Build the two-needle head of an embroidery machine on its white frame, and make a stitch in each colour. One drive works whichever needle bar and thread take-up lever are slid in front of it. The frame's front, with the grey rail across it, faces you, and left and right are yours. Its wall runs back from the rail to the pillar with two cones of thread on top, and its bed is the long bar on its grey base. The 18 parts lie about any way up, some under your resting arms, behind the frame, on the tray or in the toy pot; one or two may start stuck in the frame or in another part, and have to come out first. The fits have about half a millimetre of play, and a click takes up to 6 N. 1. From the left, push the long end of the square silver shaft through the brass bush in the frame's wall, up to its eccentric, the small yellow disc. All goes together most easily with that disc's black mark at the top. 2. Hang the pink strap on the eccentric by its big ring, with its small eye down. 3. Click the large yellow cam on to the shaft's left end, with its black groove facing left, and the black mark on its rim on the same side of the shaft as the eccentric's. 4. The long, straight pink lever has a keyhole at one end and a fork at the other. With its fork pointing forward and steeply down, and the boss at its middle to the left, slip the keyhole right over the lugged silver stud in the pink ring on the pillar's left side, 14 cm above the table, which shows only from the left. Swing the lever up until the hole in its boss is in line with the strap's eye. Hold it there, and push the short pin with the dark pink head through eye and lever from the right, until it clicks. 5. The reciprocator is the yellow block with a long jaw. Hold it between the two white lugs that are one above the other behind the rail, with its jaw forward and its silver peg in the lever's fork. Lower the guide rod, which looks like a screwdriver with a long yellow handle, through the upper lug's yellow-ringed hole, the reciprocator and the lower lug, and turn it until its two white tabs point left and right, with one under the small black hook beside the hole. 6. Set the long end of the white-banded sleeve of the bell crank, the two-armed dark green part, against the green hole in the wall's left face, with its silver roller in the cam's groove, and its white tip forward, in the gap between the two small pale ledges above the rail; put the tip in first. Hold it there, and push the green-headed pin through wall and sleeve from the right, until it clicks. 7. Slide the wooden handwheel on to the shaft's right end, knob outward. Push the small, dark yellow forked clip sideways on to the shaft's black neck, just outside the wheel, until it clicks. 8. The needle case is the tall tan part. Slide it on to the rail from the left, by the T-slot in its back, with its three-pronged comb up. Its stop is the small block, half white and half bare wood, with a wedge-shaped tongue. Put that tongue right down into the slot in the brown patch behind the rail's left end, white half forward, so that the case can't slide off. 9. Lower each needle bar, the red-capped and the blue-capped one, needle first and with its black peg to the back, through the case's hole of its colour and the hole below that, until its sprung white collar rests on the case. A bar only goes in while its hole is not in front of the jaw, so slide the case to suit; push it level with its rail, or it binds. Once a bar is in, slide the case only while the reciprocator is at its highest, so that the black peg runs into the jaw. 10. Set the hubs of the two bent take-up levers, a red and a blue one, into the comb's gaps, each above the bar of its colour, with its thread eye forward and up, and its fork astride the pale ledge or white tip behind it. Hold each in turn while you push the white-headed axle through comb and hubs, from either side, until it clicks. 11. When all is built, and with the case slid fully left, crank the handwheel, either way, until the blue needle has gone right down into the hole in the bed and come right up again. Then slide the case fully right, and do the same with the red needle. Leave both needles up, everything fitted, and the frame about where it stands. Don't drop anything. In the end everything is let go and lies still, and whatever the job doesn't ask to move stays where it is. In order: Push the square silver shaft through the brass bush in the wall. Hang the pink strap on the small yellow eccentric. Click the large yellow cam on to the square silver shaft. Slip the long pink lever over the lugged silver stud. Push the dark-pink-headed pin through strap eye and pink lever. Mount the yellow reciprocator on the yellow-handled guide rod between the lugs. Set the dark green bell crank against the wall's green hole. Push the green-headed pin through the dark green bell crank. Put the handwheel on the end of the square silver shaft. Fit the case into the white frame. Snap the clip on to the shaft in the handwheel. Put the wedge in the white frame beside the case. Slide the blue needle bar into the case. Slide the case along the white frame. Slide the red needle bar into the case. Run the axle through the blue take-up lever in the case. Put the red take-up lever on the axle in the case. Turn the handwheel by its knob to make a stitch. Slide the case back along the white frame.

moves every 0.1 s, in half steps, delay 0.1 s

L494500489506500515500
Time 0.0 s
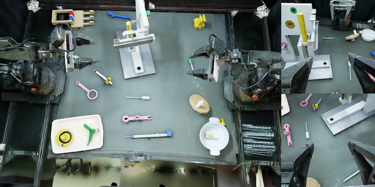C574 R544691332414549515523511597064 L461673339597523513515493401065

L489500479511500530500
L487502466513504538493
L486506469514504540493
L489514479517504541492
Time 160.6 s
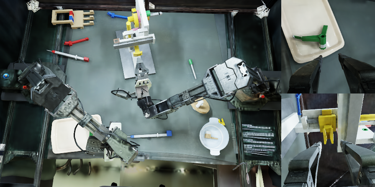C574 R497698341479501598501400501035 L456721270440569541521464591030

L478508498503510510500
L477508499503512510500
L476508497505512509500
L478508496505510509500
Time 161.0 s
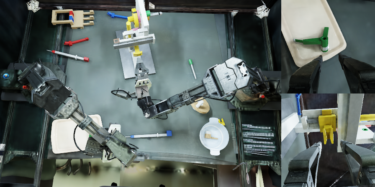C574 R497698341479501598501400501035 L454723270439566544525464590030

L481504499504508507500
L488500502503506505500
L490496503502506504500
L489498501502506504500
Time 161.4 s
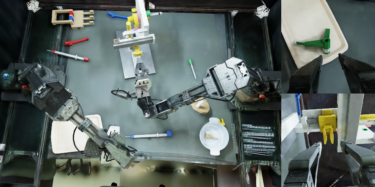C574 R497698341479501598501400501035 L453724269439565546527463589030

L489498501502506504500
L489498501502504504500
L491496500
L496496500
L498498501
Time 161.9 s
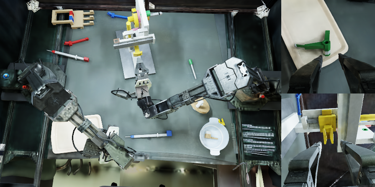C574 R497698341479501598501400501035 L452724269439563547529463588030

hold
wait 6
R517462489495494503500
R536424479491486505500
R522408482482474509500
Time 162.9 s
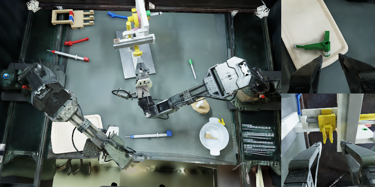C574 R499693340476503597501400503035 L451724270439563548530463588030

R497412490480466513500
R472432503479464511500
R462440509481462512500
R455444513483462511500
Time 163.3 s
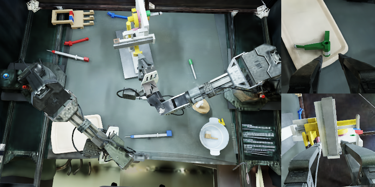C574 R495681337455512588506402517035 L451724270439563548530463588030

R452444512485462510500
R450444508485460510500
R448442505488458511500
R451442501491458509500
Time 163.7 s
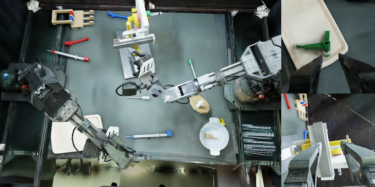C574 R487673338437516576507404526035 L451724270439563548530463588030

R453442498493458508500
R460442496495456507500
R462438493497456506500
R468440492497456504500
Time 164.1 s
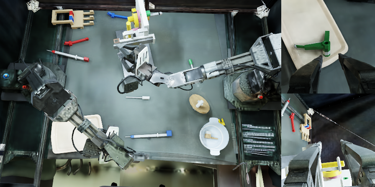C574 R477663336416516552502405532035 L451724270439563548530463588030

R471440488499456503500
R478438489502456504500
R485438488504458503500
R494448489504458498500
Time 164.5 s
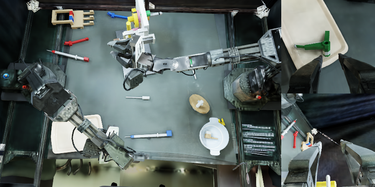C574 R472657333406516531494405530035 L451724270439563548530463588030

R501454488504458495500
R509462491508458494500
R515466494509460491500
R524480499510462488500
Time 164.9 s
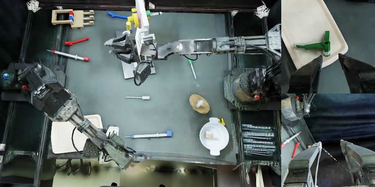C574 R472652330402520507482404522035 L451724270439563548530463588030

R530486500509462484500
R539494504510464481500
R544502511509466479500
R551512516507470476500
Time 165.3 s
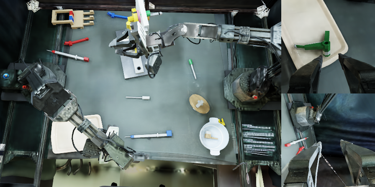C574 R478653330407534484464407508035 L451724270439563548530463588030

R556520520508470473500
R563524525508472473500
R568530530507474471500
R547516520503484480500
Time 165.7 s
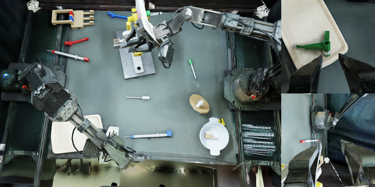C574 R488660333420552471447415494035 L451724270439563548530463588030

R547514520503486480500
R554520521503484476500
R548518522500488479500
R553524531499490478500
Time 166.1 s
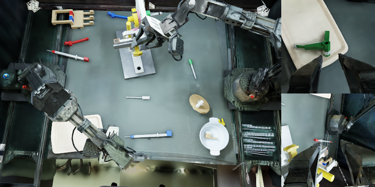C574 R497665337431564466437424486035 L451724270439563548530463588030

R557530531499488476500
R554528530499488476500
R557530531498490474500
R559536530496490471500
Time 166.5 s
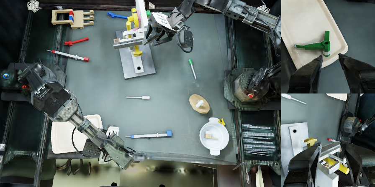C574 R507669342443574463427434480035 L451724270439563548530463588030

R557538531494492472500
R560538532492492472500
R564538532491492471500
R561534529492494472500
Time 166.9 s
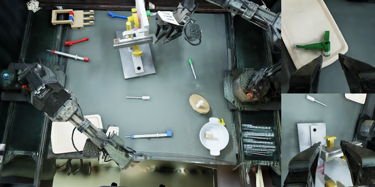C574 R519675347459582460418448477035 L451724270439563548530463588030

R562534528491494471500
R566536531489494470500
R562534531488494473500
R562538531488496473500
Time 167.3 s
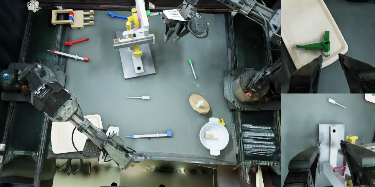C574 R530681352475586456410462476035 L451724270439563548530463588030

R565540529487496471500
R559538525485496472500
R559544525483496473500
R558552524481498474500
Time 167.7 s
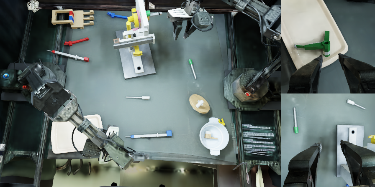C574 R540688357491587451406477476035 L451724270439563548530463588030

R557552522481498474500
R553562519480498475500
R550570514478498475500
R548576513479500477500
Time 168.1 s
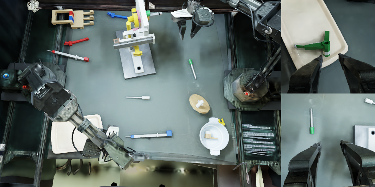C574 R549697362504584445404489476035 L451724270439563548530463588030

R534552505483500484500
R527556499485500488500
R525570496485500488500
R525578496485500488500
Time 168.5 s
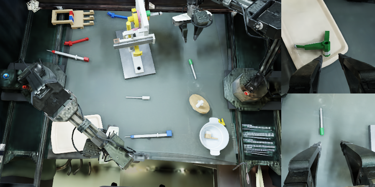C574 R553706364511580441403495476035 L451724270439563548530463588030

R520558496486502491500
R515550494488502495500
R513546491489500497500
R512544489491500496500
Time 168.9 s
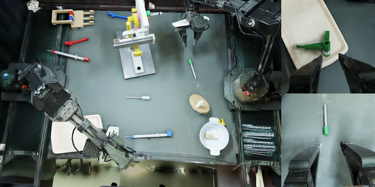C574 R555717364514577438403499476035 L451724270439563548530463588030

R511538490492502498500
R511532490492502498500
R511526490490502498500
R511522490490500498500
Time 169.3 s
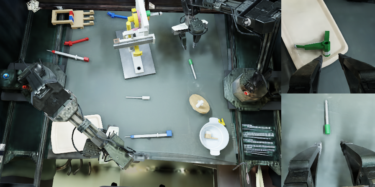C574 R556722364515576437403499476035 L451724270439563548530463588030

R509520491492500498500
R511520490492502498500
R510520488492502498500
R510516488492502498500
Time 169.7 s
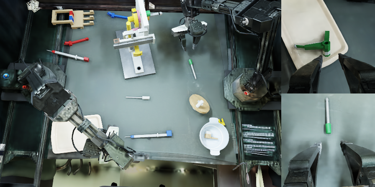C574 R556725364516576437403500476035 L451724270439563548530463588030

R508510489493502499500
R507506492493502499500
R506504490493502499500
R507502492493500499500
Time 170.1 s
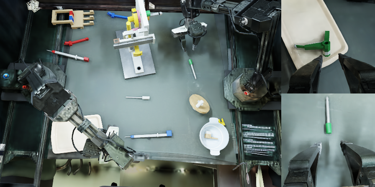C574 R556726364516576437403500476035 L451724270439563548530463588030

R506502490493500499500
R506500490493500499500
R504500495
R504500498
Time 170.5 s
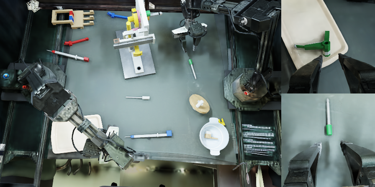C574 R557726363516574435403500476035 L451724270439563548530463588030

hold
hold
hold
R501516486 L495512503
R506530472497502499500 L492524506
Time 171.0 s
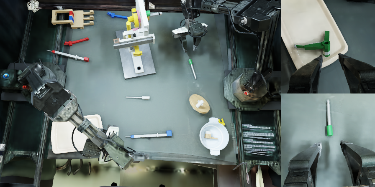C574 R558727362516574434403500476035 L451724270439563548530463588030

R503528476 L492522506
R501526477 L492522506497502499500
R500526475 L491524509
R499522478 L492520506
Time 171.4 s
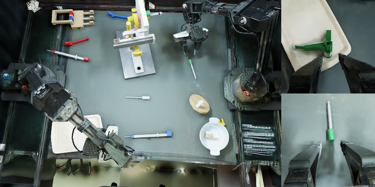C574 R559732358515573433402500478035 L450729271439564547530463588030

R499518480 L494514506
R500518482 L491512505
R499514485 L495508503
R499512485 L495506503
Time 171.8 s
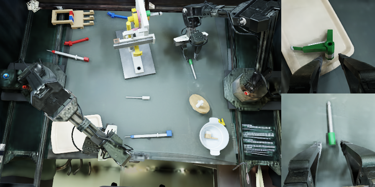C574 R559734356515573433402500478035 L449731272439564547530463588030

R499512485 L493506504
R499514485 L494504506
R499510489 L491506505
R498506492 L489508506
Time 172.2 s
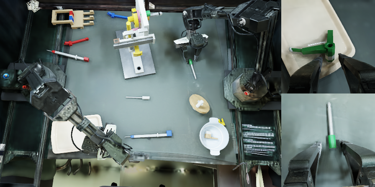C574 R560736354515573433403500478035 L448732273439564547530463588030

R497504495 L494506506
R495502496 L496504502
R497502495
R498502496
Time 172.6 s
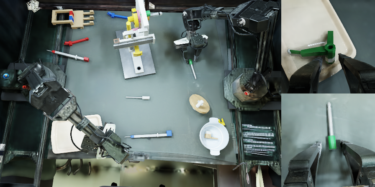C574 R560736354515573433403500477035 L447733273439564547530463588030

hold
hold
hold
hold
R499500498 L500500500500500500471
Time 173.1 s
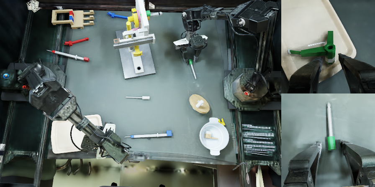C574 R559736353516573433403500477035 L447733273439564547530464588030

R498502496 L502498499500500500471
R498502496500500500465 L500500500500500500484
R499500498500500500465 L500500500500500500484
R502500499500500500479 L500500500500500500484
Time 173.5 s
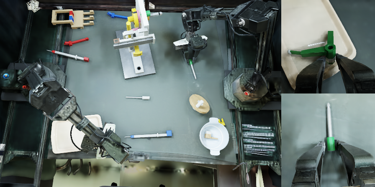C574 R559737353516573433403500477013 L447733273439564547530464588018

R500500500500500500488
R500500500500500500488
R500500500500500500488
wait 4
R498478501500502500490 L500478500
R496458502503504501490 L500456500
R483434511513516502490 L505440502504492495490
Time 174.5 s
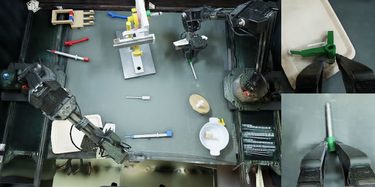C574 R559735353516572433403500477013 L447730274439564547530464588018

R473422521523526506490 L509438504508484489490
R470420525527534508490 L517444511511476483490
R472424524525536509490 L524450515513470477490
R476430527523538510490 L526458520516464475490
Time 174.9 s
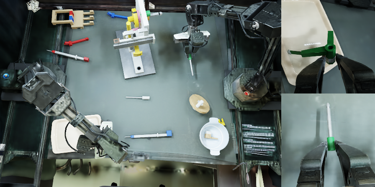C574 R555723355503581441400500494013 L448720275440566546518455588018

R477434528523540513490 L527462522516462475490
R479438529523542513490 L526466523517462477490
R479440529521542514490 L524468524517464480490
R480442531519542515490 L521470523517464480490
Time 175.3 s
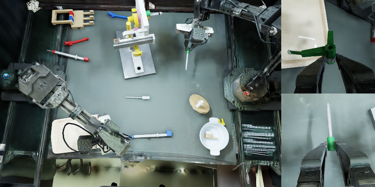C574 R551713359486587453402493517013 L451714278441570540492445583018

R480444531517542516490 L521470523517462480490
R481444533516542517490 L519472524517462480490
R481446533516542517490 L519474524517462480490
R481446533514542518490 L519476526517462480490
